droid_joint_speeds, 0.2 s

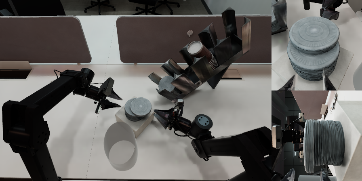R joints 16 93 21 74 -45 89, 303 -83 149, 46 89 -1, 0 -1 -100, 32. L joints -10 112 89 -61 64 86, 353 86 160, -13 -90 -42, -99 14 0, 35. Camera -16 -3 733, 61 2 -80, 1 -100 -1

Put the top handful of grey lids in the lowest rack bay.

[0.29, 0.25, 0.31, -0.05, 0.29, -0.01, 0.63, 0.00, 0.00, 0.00, 0.00, 0.00, 0.00, 0.62]
